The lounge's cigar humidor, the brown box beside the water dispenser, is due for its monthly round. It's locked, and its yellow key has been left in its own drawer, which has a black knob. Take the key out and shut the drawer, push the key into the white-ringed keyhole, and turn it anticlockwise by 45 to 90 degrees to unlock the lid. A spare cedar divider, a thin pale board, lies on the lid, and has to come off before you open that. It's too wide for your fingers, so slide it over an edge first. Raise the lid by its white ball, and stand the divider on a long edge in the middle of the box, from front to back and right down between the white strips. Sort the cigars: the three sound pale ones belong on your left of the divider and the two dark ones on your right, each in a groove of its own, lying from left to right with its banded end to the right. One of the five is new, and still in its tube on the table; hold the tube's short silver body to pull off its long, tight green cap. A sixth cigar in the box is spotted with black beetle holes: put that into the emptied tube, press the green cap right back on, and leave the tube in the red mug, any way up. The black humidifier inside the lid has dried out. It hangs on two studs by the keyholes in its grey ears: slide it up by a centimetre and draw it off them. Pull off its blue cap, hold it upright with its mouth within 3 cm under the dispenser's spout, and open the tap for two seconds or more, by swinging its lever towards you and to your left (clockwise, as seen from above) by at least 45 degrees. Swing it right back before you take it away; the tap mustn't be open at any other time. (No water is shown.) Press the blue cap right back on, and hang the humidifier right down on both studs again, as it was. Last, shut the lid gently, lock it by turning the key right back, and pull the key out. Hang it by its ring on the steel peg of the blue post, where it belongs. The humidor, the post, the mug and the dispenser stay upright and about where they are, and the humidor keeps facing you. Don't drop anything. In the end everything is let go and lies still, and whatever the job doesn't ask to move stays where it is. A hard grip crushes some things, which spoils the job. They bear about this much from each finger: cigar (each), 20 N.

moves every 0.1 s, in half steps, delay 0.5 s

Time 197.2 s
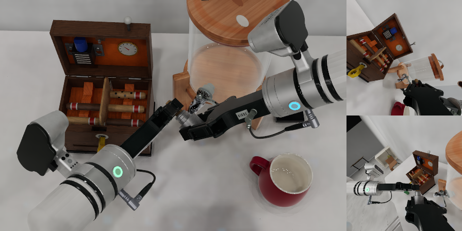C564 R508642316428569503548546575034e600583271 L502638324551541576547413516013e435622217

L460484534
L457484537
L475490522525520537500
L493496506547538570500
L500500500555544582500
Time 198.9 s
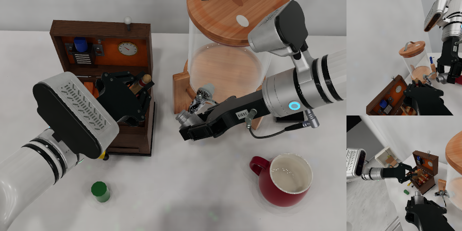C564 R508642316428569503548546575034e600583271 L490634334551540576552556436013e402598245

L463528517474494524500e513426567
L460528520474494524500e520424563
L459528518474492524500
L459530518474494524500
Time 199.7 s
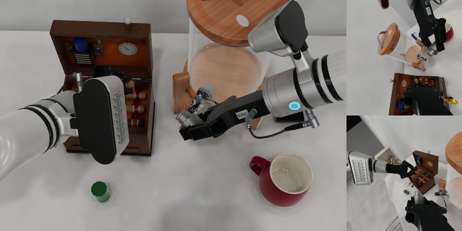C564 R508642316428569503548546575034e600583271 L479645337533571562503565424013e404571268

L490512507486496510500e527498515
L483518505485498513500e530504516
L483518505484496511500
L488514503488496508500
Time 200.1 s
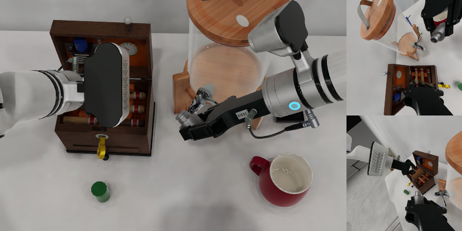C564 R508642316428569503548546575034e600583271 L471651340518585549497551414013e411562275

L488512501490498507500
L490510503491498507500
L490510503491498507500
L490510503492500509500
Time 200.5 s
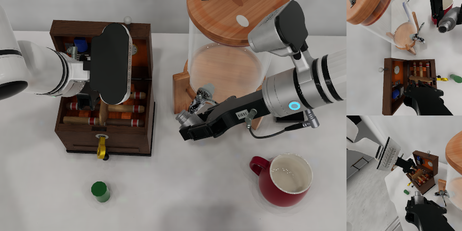C564 R508642316428569503548546575034e600583271 L468653342511591541496542409013e417560279

L490510501491498507500
L496506499495498504500
L500504500
L500500500
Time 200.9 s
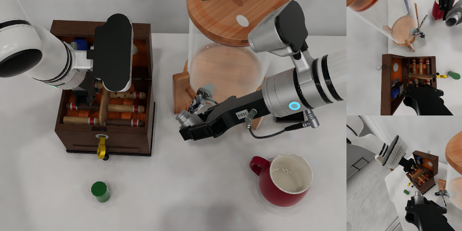C564 R508642316428569503548546575034e600583271 L465656343506593535496535407013e422561281

hold
hold
hold
hold
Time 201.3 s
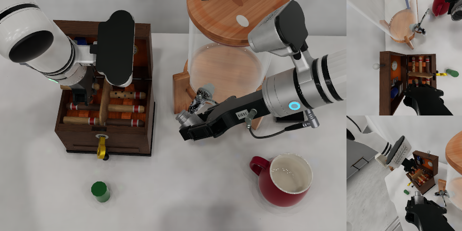C564 R508642316428569503548546575034e600583271 L464657343502595532496532405013e425561283

L500520506
L499540513498502501500
L499552511
L500552508
L502542506498500501500
L501530504
L503522503
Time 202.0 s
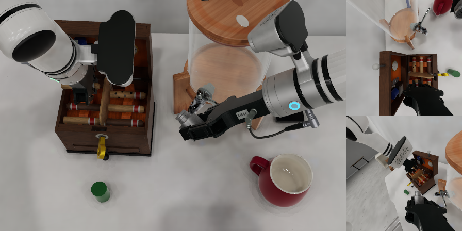C564 R508642316428569503548546575034e600583271 L464660345502595532495532405013e426563283

L501522504
L501516502498500501514
L501508498498498501506
hold
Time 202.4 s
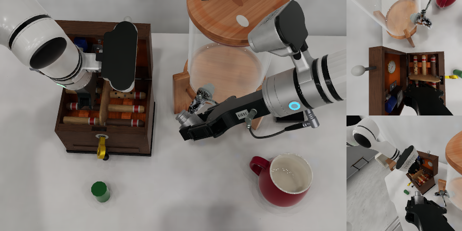C564 R508642316428569503548546575034e600583271 L464668347502595531495531405013e430569283

hold
hold
hold
hold
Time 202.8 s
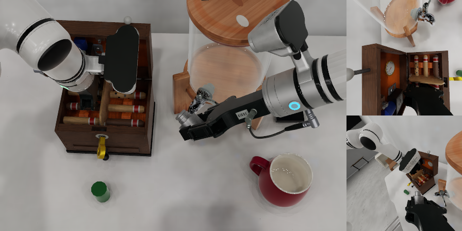C564 R508642316428569503548546575034e600583271 L463670347501595530495530405021e431571284

L500472492
L499444482
L495424483
L493420483
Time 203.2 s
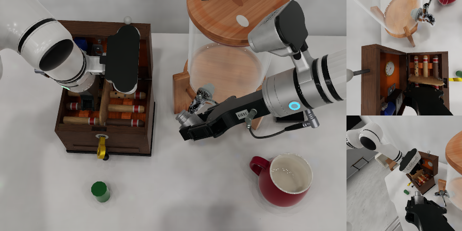C564 R508642316428569503548546575034e600583271 L464670347501595530495530405019e430569283

L496450493502458485500e475482493
L495480504501414473500e486510494
L491502498497402470500
L497504497497402470500
L499504498497402470500
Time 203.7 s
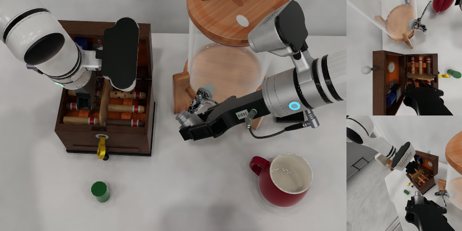C564 R508642316428569503548546575034e600583271 L464658342501596530495530405019e427564283

L499502498497402468500
L499502498497404468500
L498502499497402470500e496530495
L499502498497402470500e499534496
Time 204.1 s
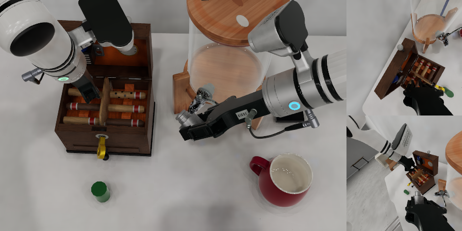C564 R508642316428569503548546575034e600583271 L463655343501595531570521432019e424564282

L497506497497402470500
L497506497497402470500
L499504498499402469500
L499504498497402468500
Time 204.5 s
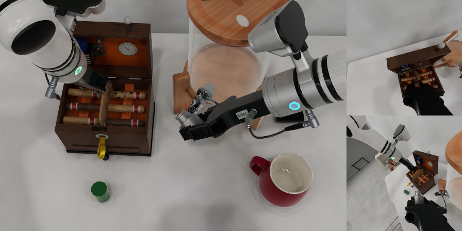C564 R508642316428569503548546575034e600583271 L464655343502595531599502490019e424566282

L499502498497404468500
L498502499497402470500e504534493
L498504499497402470500e506538492
L513510496497444482500
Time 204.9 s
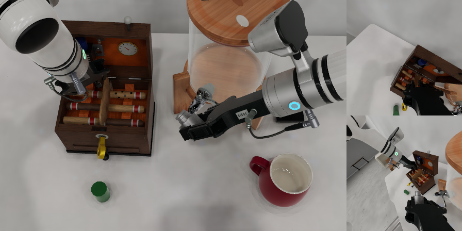C564 R508642316428569503548546575034e600583271 L463655343501595531577480560019e425571281

L526512497499488496500
L533506499
L521504500
L515504502
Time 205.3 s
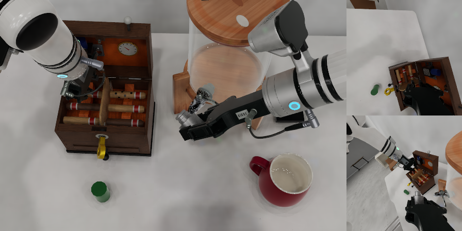C564 R508642316428569503548546575034e600583271 L464656343501595530508470595019e426576281

L515504502
L517502501
L515502502
L515504502
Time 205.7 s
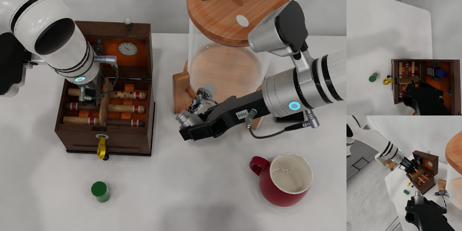C564 R508642316428569503548546575034e600583271 L468657342501595530505470595019e430578281

L516504499
L511502501
L504500501
hold
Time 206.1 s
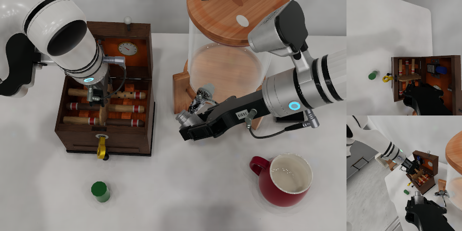C564 R508642316428569503548546575034e600583271 L471657343501595530505470595019e432578282

hold
hold
L501524510
L503550518502500499500
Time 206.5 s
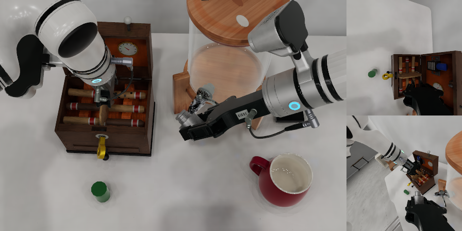C564 R508642316428569503548546575034e600583271 L473658342501595530505470595019e434579282

L504552515
L505542509
L500532508
L502528508
L502516506500500500490
L502506501500500500490
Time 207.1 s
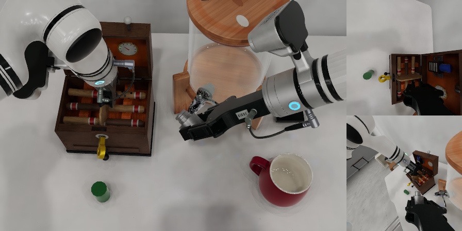C564 R508642316428569503548546575034e600583271 L473665345502595531505469595019e436581282

L502500499502500499493
hold
hold
L494502502
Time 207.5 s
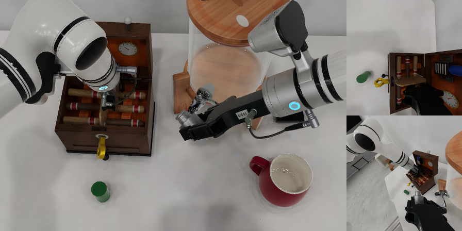C564 R508642316428569503548546575034e600583271 L473670347502595531504469595015e439583281

L498480494500500500505
L501460487
L497438482
L495424476
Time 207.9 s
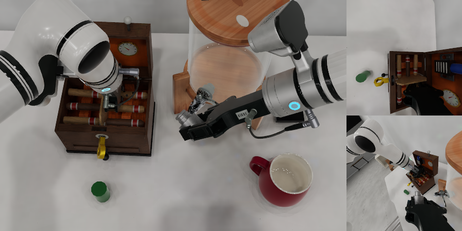C564 R508642316428569503548546575034e600583271 L474670347502595532505468595013e438583281

L500432479511508501500
L508444483521516500500e452508485
L510464485525522499500e449524475
L509476489529522498500
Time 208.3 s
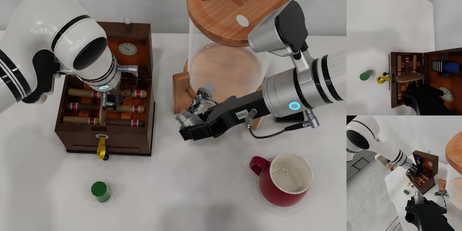C564 R508642316428569503548546575034e600583271 L474663344502595531505469595013e435581281

L514480490529522498500
L514480490529524498500
L514478492529524498500
L514480490528522496500
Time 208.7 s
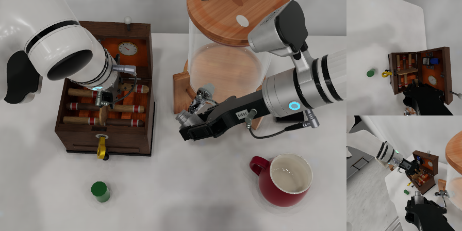C564 R508642316428569503548546575034e600583271 L476651341506590542515457589013e427580279

L516478489528522496500
L515478487529524498500
L516476489529524498500
L516478489528524496500e465534443
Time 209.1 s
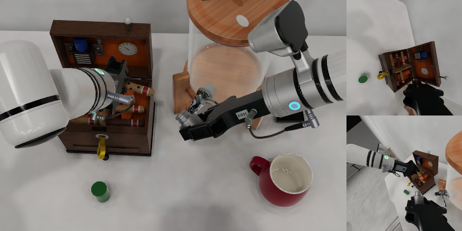C564 R508642316428569503548546575034e600583271 L481646339518578560530438572013e416585272

L515478487528524496500e468536439
L516482485526522497500
L518478484526522497500
L517476487528524496500
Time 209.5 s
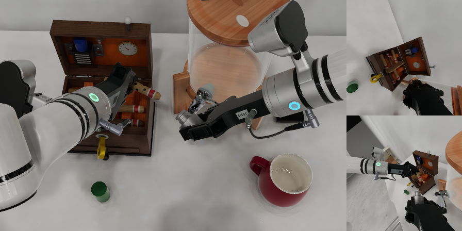C564 R508642316428569503548546575034e600583271 L484641337529566569539426554013e410589265

L513488488518516499500
L507500488508506500500
L513498488506504498500e505520480
L515498487506506498500
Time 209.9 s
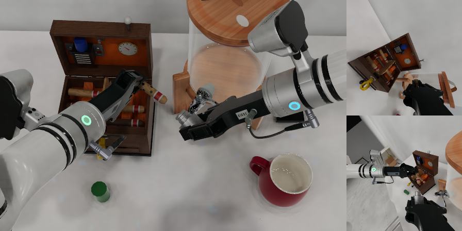C564 R508642316428569503548546575034e600583271 L488637335543550575545416531013e404594255

L516496489504504499500
L509498493
L505498494
hold
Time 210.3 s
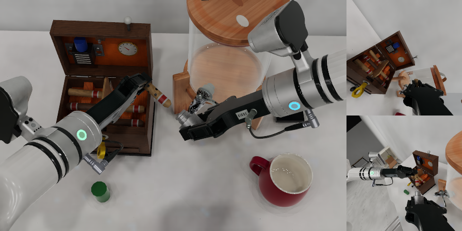C564 R508642316428569503548546575034e600583271 L490635333549543576547414519013e402597248

hold
hold
L505502494501502498500
L507504494499504498500
